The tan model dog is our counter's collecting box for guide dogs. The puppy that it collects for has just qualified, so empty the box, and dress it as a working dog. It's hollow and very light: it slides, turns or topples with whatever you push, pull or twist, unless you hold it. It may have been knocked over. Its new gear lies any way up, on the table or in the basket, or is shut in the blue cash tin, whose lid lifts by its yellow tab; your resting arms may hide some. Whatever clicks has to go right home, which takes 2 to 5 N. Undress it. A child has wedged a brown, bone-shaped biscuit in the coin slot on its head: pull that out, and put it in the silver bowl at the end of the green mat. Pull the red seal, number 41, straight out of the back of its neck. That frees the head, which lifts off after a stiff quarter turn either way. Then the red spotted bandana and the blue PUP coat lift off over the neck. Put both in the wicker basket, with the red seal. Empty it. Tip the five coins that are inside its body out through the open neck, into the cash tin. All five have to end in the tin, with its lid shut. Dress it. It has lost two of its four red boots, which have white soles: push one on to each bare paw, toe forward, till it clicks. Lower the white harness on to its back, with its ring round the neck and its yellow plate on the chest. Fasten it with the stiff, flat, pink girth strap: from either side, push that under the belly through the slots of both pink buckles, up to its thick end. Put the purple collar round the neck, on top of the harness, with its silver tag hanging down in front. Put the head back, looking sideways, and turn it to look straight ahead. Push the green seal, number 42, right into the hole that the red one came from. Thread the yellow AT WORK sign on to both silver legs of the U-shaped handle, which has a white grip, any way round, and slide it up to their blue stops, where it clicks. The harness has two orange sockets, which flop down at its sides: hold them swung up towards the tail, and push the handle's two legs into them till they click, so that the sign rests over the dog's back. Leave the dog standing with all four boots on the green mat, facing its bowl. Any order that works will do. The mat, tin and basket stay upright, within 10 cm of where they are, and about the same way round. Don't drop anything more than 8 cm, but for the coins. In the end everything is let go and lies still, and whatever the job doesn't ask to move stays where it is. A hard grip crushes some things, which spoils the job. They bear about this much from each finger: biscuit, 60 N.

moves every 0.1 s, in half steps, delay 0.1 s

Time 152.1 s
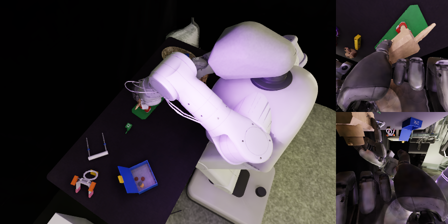C560 R497710413432542440566570472080e613685462 L471734411503600503420500561055e506619351

L471488478492496507490
L469486479492496507490
L481490488496498505490
L488496491
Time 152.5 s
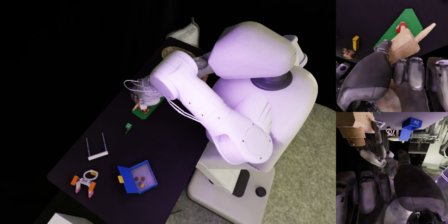C560 R497710413432542440566570472080e613685462 L468733409500600500420500560055e506618351

L492498495
L495496499
L497498499
hold
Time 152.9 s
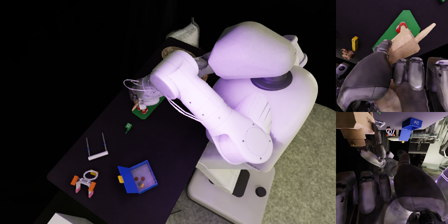C560 R497710413432542440566570472080e613685462 L468733409500600500420500559055e507618352

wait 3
L498508501493498504490
L498514501488496507490
L501514502491498505490e487514494
L500514500e474516480
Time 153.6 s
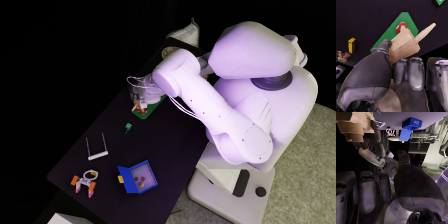C560 R497710413432542440566570472080e613685462 L467735409496600494419500558055e507620353

L497508499
hold
hold
hold
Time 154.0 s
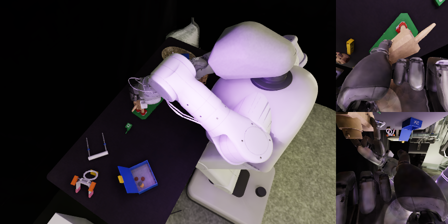C560 R497710413432542440566570472080e613685462 L467736409496600494418500558055e505621351

hold
L500500500500500500530
L500500500500500500530
L500500500500500500518
hold
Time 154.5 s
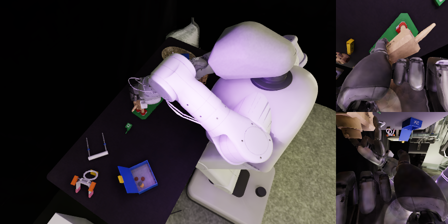C560 R497710413432542440566570472080e613685462 L467736409496600494418500558080e505621351

hold
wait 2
L501478502
L504456502
L502436499501500495500
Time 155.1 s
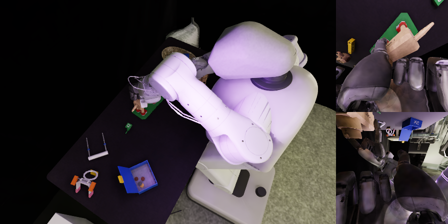C560 R497710413432542440566570472080e613685462 L467731409496600493418500558080e505617347

L501424495504500491500e481456432
L497414479509498483500e469456405
L493410465513498476500
L489430467511498479500
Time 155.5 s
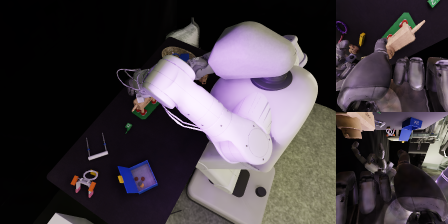C560 R497710413432542440566570472080e613685462 L467714405509600499419508558080e502609335

L489454469510498485500
L490472471507498489496
L488482472505498490500
L489492474505498490495
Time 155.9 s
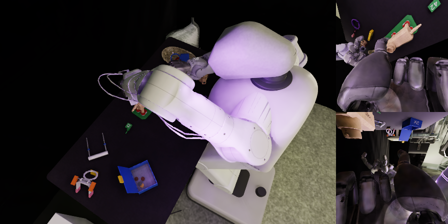C560 R497710413432542440566570472080e613685462 L465706398518598505419512557079e501605323

L489500474505498492500
L490502471505498492495
L490500471505498492500
L488500468506498494500
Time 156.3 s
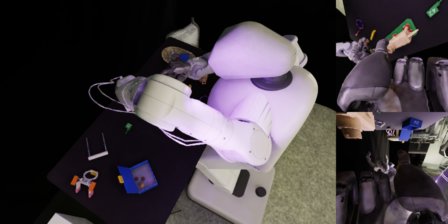C560 R497710413432542440566570473080e613685462 L463706392524597509419515557071e499605317

L486502464506498494500
L485500463505496492500
L486500462503496493500
L488500465504498495492
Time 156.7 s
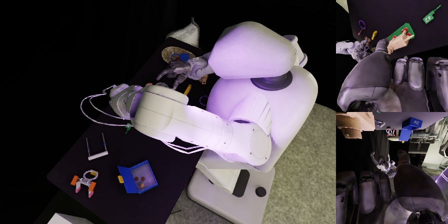C560 R497710413432542440566570473080e613685462 L459707384528595513418517555071e498606311

L489500467504498495492
L488500465502496496495
L486500462502496496500
L486500457502496496500
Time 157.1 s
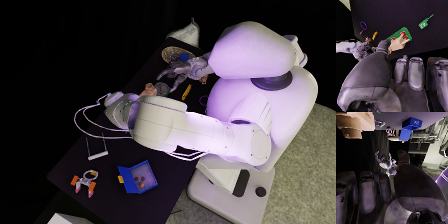C560 R497710413432542440566570473080e613685462 L457707377531594516418518554060e498607304

L487500454502496496500
L489500455502496496496
L489500455502496496500
L488500453502496496495
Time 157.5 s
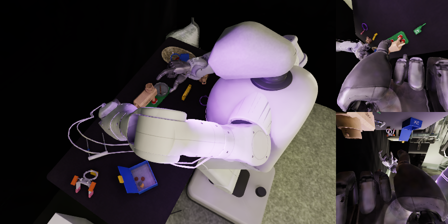C560 R497710413432542440566570473080e613685462 L454707367533593518417520552056e498607298

L488500453
L491498450501496497500
L490498445501494497500e508506455
L490498441501496497500e511508452
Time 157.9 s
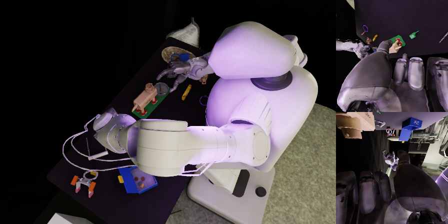C560 R497710413432542440566570473080e613685462 L452707356534592520416521549052e500608291

L490498441501496497500
L491496438501494497492
L493496437499494498492
L494496420499494498500
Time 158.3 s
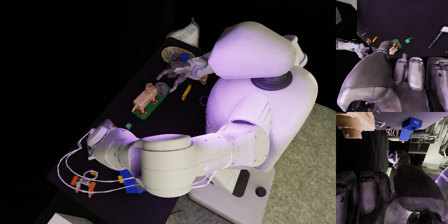C560 R497710413432542440566570473080e613685462 L450706342535591521414522546044e503609282

L495496403499492498500
L499514393496490498500
L501530390495492499500
L506540389495492499500
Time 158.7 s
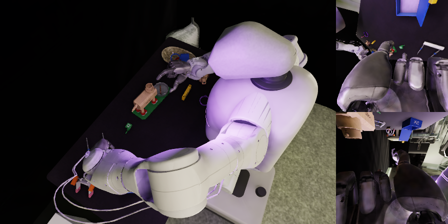C560 R497710413432542440566570473080e613685462 L449709319535592520412525540044e507609275

L510542392493490500500e497500507
L509540410493492500500e487496522
L508536428493496500500
L509528448496496498500
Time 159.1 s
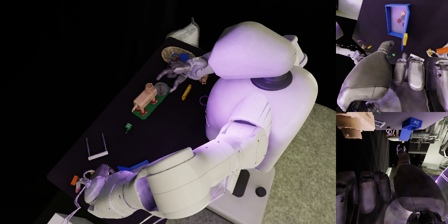C560 R497710413432542440566570473080e613685462 L451718299534592517410527534044e507610274

L508522463
L503510482e491500512
L501502497e492494519
hold
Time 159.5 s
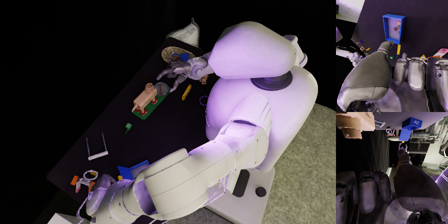C560 R497710413432542440566570473080e613685462 L452721294535592517410528532044e505612274

hold
hold
L511516503
L521532508
L534514514
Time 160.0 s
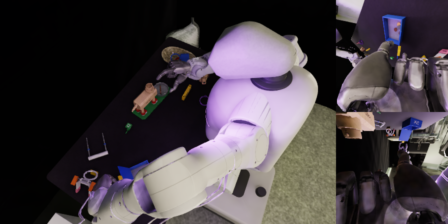C560 R497710413432542440566570473080e613685462 L454724295535592517410528532044e505610276

L542492519e505466527
L552484525e507454543
L565484531
L566496533
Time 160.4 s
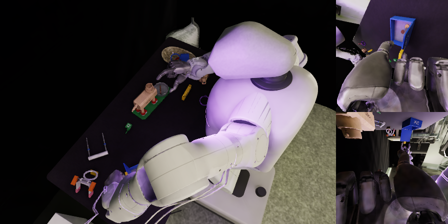C560 R497710413432542440566570473080e613685462 L466722301535592518410528533044e506605281

L566506533
L565520531e488488549
L562532530e475502555
L560544527
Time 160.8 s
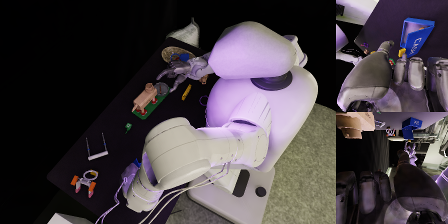C560 R497710413432542440566570473080e613685462 L481726308535592518410528532044e505603287

L552552525
L542560519
L532564514
L520548509
